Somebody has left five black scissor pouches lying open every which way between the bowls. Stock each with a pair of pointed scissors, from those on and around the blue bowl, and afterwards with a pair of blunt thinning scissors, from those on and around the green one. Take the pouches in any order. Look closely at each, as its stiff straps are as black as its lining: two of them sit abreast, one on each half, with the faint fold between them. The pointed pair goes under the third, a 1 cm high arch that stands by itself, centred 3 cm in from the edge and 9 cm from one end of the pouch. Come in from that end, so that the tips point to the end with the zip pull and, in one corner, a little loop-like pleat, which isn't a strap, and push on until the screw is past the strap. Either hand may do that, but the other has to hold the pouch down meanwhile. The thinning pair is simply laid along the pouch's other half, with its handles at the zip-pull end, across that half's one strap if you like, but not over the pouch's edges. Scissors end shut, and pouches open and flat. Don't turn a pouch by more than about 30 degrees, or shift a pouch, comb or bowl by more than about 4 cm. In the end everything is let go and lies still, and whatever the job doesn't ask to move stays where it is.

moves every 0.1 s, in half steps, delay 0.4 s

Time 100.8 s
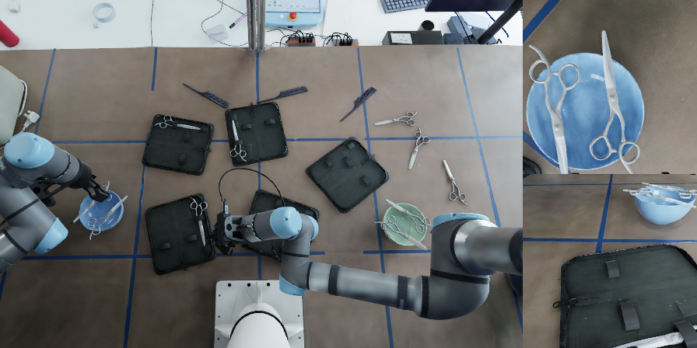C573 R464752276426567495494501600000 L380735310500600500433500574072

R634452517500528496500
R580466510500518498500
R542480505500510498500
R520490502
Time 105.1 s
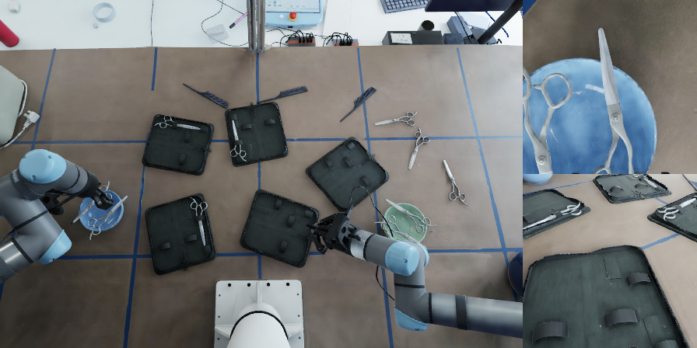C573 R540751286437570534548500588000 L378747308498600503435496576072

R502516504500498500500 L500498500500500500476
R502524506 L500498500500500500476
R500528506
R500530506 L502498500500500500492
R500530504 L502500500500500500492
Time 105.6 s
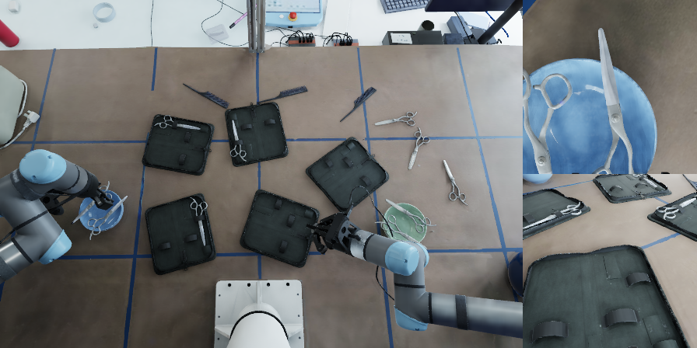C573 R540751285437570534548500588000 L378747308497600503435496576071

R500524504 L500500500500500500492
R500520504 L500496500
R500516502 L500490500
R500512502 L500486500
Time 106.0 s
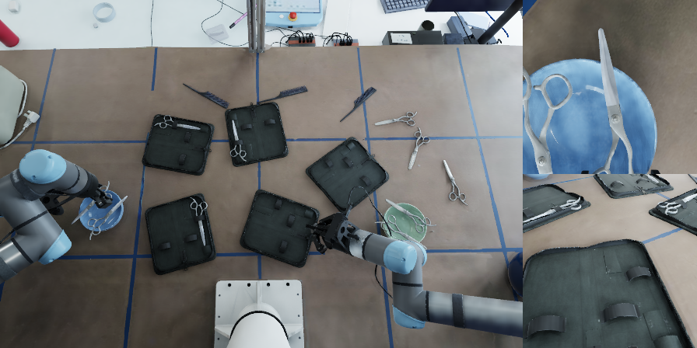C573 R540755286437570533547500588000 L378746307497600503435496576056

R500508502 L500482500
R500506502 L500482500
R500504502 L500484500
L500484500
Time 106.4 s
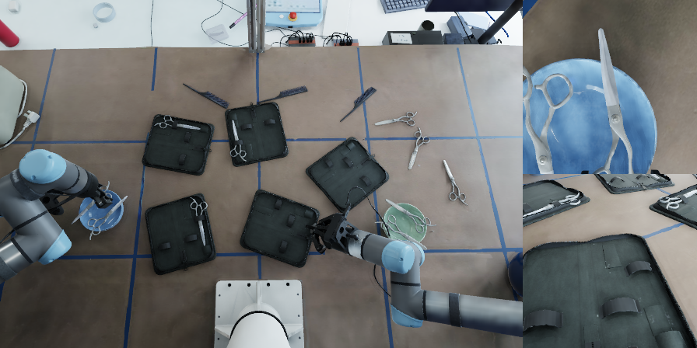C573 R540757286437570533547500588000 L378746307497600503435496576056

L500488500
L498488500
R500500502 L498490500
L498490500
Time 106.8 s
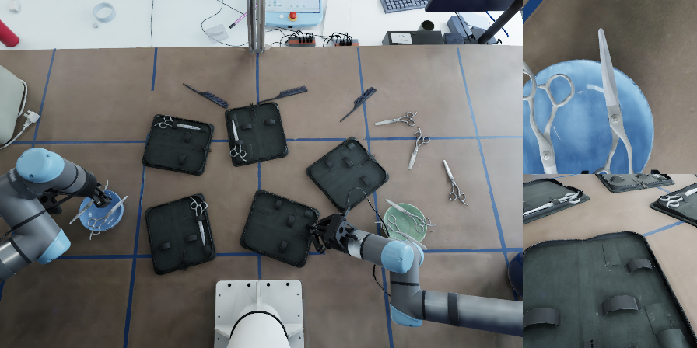C573 R540758286437570533547500588000 L378744307497600503435496576056

R500502500 L500490500
L500490500
L500492500
L500492500
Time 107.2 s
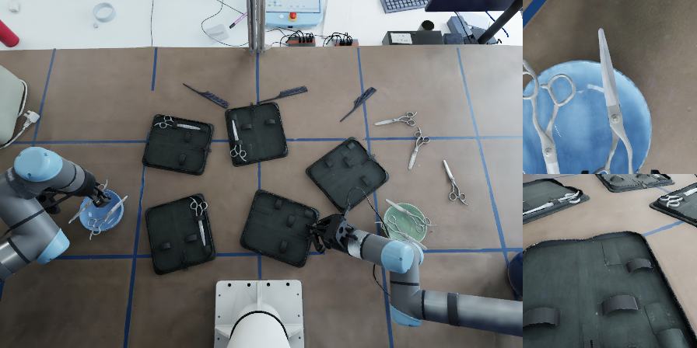C573 R540758286437570533547500588000 L378742308497600503435496576056

L500492500
L500492500
L498492500
L498494500
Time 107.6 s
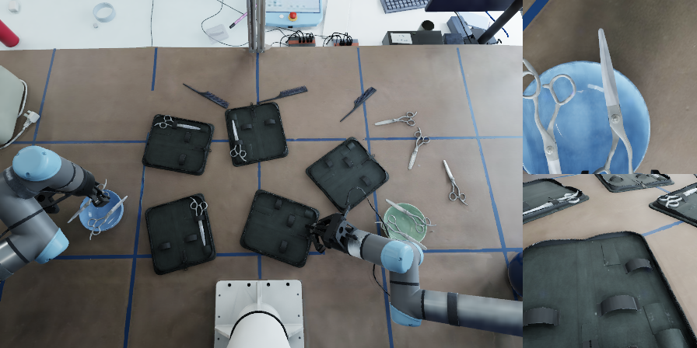C573 R540758287437570534547500588000 L378741308497600503435496576056

R500504500 L498496500
R500506500498502502500
R500506500
R500506500
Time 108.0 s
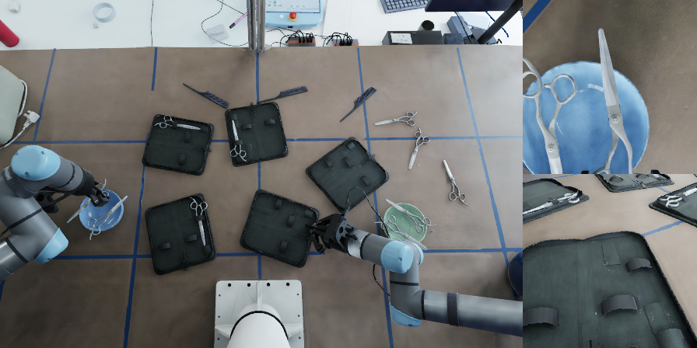C573 R540758286437570534547500588000 L378740308497600503435496576056

R502506500
R502504500
R502504500
R502504500
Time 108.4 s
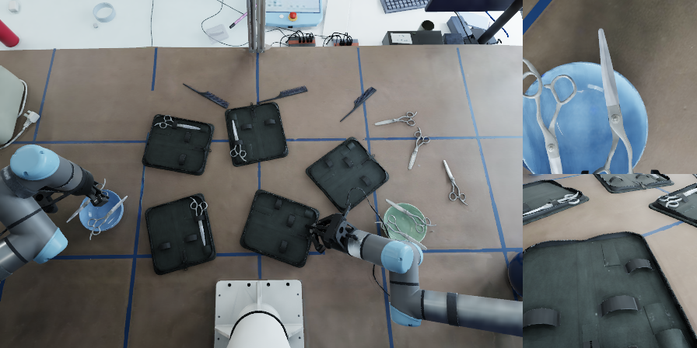C573 R540758286436569534547501588000 L378740308497600503435496576056

R502504500
R502504500
R502504500
R502504500
R502504500
R502504500
R502504500
R502504500
R502504500 L506500500500498500490
R502504500 L518500504500490500490
R502504500 L538500509500480500490
R502504500 L562500515500466500490
R502504500 L588500520500454500490
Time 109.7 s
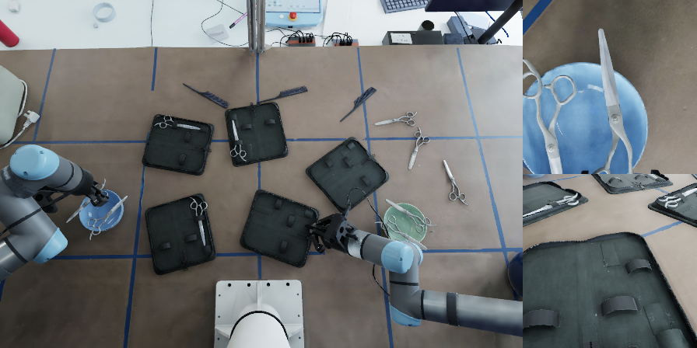C573 R540758286436569534548501588000 L378740308497600503435496576056

R502504500 L610498522500442498490
R502504500 L628494523500432498490
R502504500 L644490521500424498490
R502504500 L652486519500418500490
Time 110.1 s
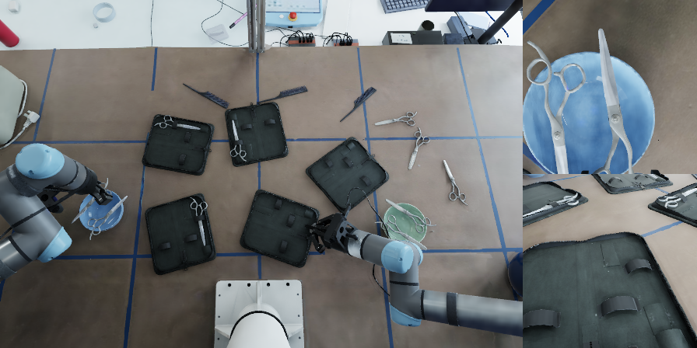C573 R540758286436569534548501588000 L381740309497600503430496571056

R502504500 L658482515500416500490
R502504500 L656480511500416500490
R502504500 L650476505500420500490
R502504500 L640476501500426500490
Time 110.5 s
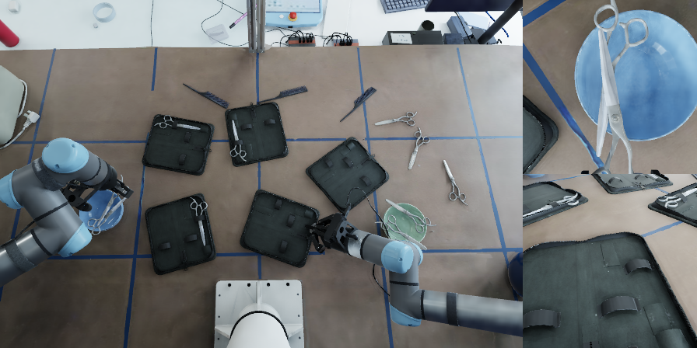C573 R540758286436569534548501588000 L398739312497600502411497546056

R502504500 L624476499500436500490
R502504500 L602478498500446500490
R502504500 L576482496500460500490
R502504500 L550488497500474500490
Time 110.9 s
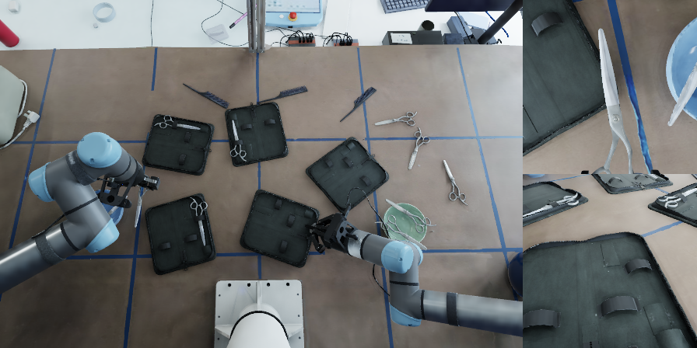C573 R540758286436569534548501588000 L414738313497600501402496517056

R502504500 L530492497500486500490
R502504500 L516496498500492500490
R502504500 L508498498
R502504500 L504498498
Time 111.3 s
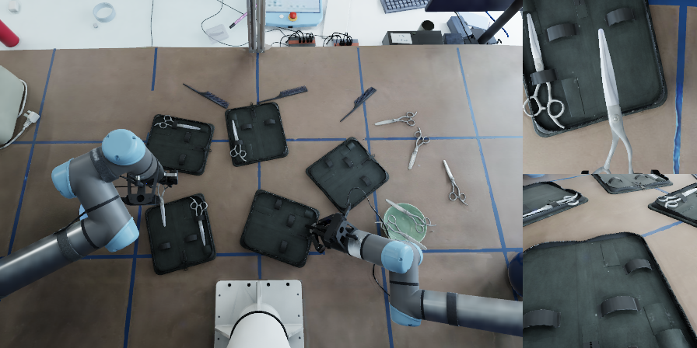C573 R540758286436569534548501588000 L428735313496600500400496492056

R502504500 L504498500
R502504500 L502498500
R502504500
R502504500
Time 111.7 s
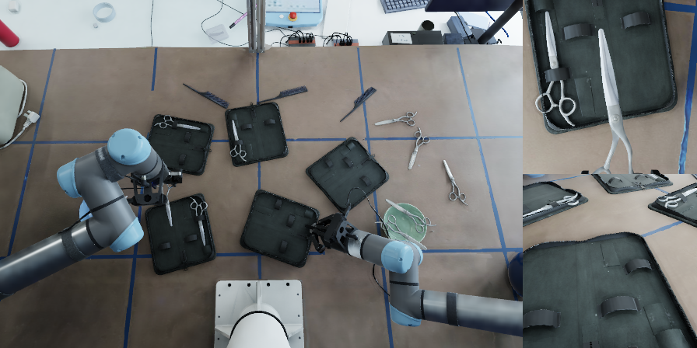C573 R540758286436569534548501588000 L429734313496600500401496489056

R502504500
R502504500
R502504500
R502504500
R502504500
R502504500 L504504502
R502504500 L516510504500492500490
R502504500 L534522509500480500490
R502504500 L556534515500466500490
R502504500 L580544518500452500490
R502504500 L602554522500440500490
R502504500 L623560524500430500490
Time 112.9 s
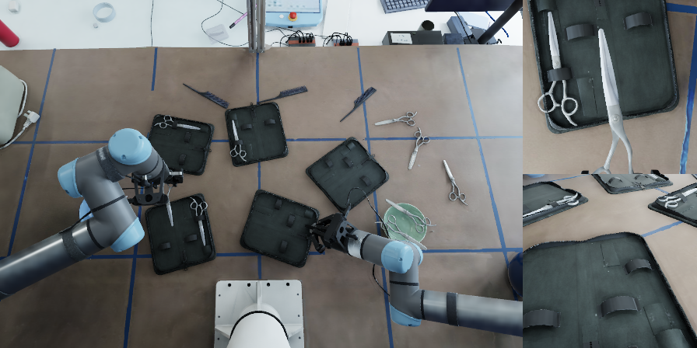C573 R540758286436569534548501588000 L431735313497600500401497487056

R502504500 L638564523500424502490
R502504500 L648562519500418502490
R502504500 L656560515500416502490
R502504500 L658556511500416502490
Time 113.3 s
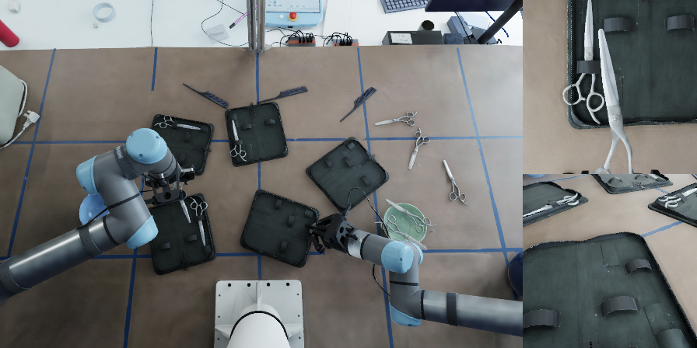C573 R540758286436569534548501588000 L440740315497600499406497467056

R502504500 L654550507500420502490
R502504500 L644542503500426502490
R502504500 L628534499500436502490
R502504500 L606526498500446502490
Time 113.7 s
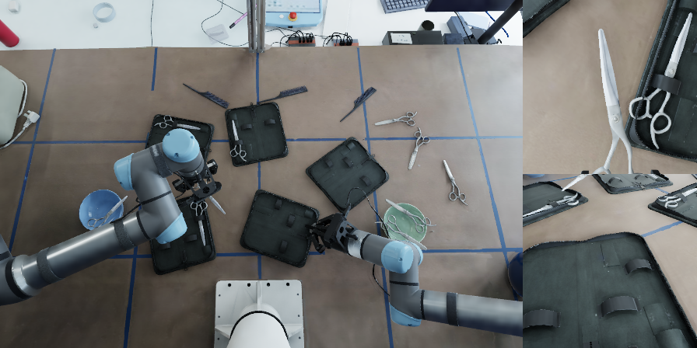C573 R540758286436569534548501588000 L458748318496600498422496437056

R502504500 L578518496500460502490
R502504500 L552512497500474502490
R502504500 L530506497500484500490
R502504500 L516504498500492500490
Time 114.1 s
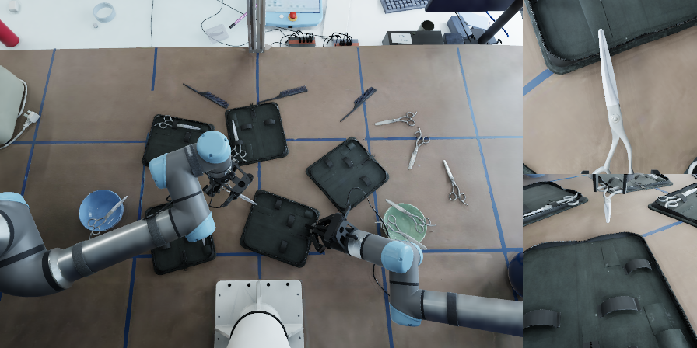C573 R540758286436569534548501588000 L473752318496600497442495419056

R502504500 L508502500
R502504500 L504502500
R502504500
R502504500
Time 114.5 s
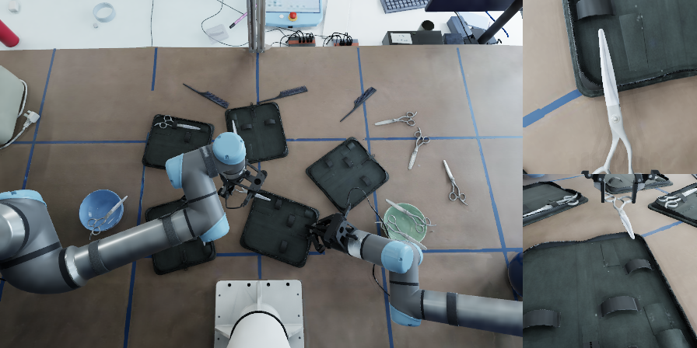C573 R540758286436569534548501588000 L481754318496600497453495412056

R502504500
R502504500
R502504500
R502504500
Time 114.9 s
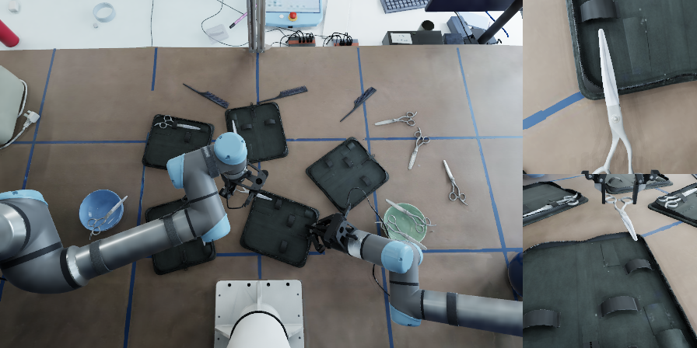C573 R540758286436569534548501588000 L481754318496600497454495411056

R502504500
R502504500
R502504500
R502504500 L502504498502500506490
R502504500 L504508496504502510490
R502504500 L506512496504502514490
R502504500 L506514496504500516490
R502504500 L506514498504500514490
R502504500 L508514498504500512490
R502504500 L510512498502500508490
R502504500 L510510496502500506490
R502504500 L514508496
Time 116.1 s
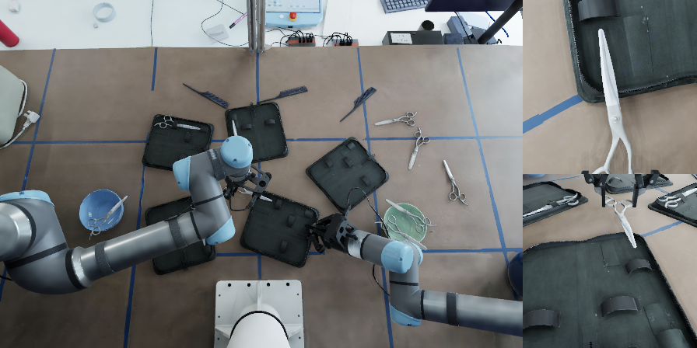C573 R540758286436569534548501588000 L482755317491600498454494412056

R502504500 L516506494
R502504500 L520504494
R502504500 L522504494
R502504500 L526504491500500498490
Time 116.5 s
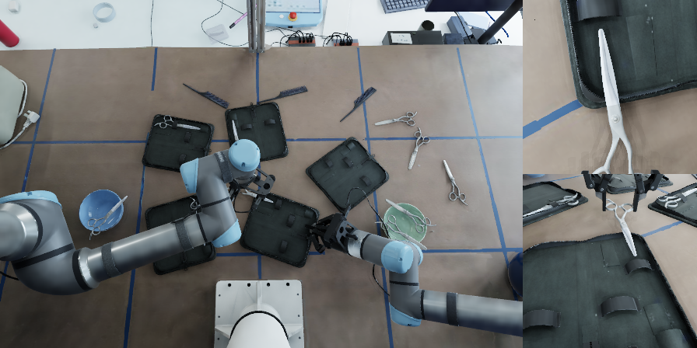C573 R540758286436569534548501588000 L483757317488599499454494412056

R502504500 L530504491
R502504500 L534506489
R502504500 L536506489498500496490
R502504500 L538506487
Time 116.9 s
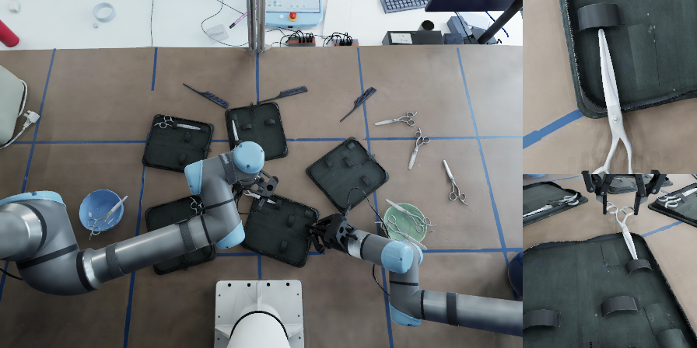C573 R540758286436569534548501588000 L485757316487599500454494412056

R502504500 L540506487
R502504500 L540504485498500496490
R502504500 L540504487
R502504500 L540504487
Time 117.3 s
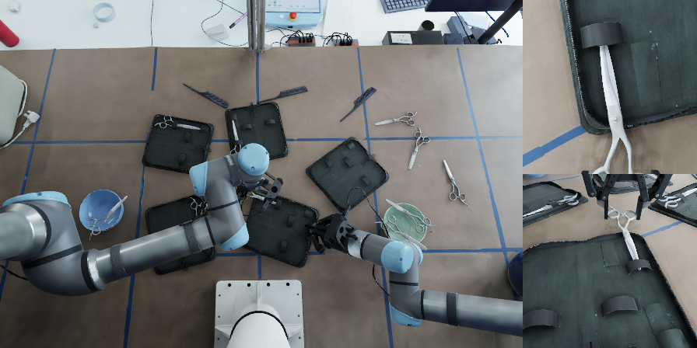C573 R540758286436569534548501588000 L489758315488599500454494412056

R502504500 L540504487
R502504500 L540506487
R502504500 L540506487500498498490
R502504500 L530504491
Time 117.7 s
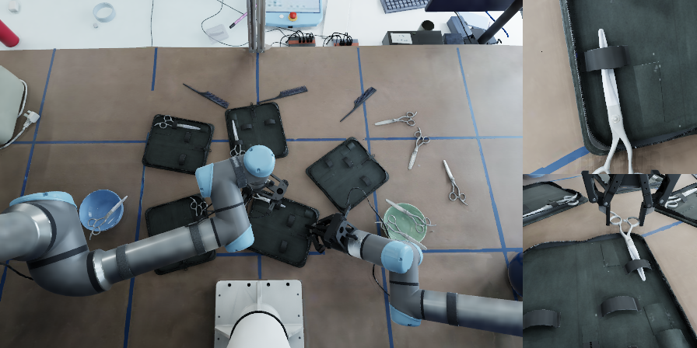C573 R540758286436569534548501588000 L494758313489599499453494412056

R502504500 L528504491
R502504500 L526504491
R502504500 L520502494
R502504500 L522502494
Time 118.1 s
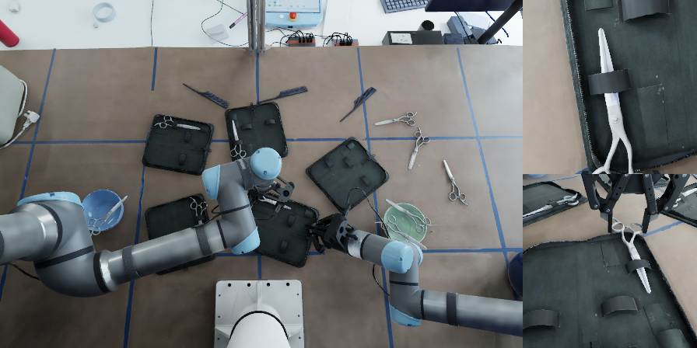C573 R540758286436569534548501588000 L498759312490599499453494412056

R502504500 L522502494
R502504500 L520500494
R502504500 L520500494
R502504500 L520500494
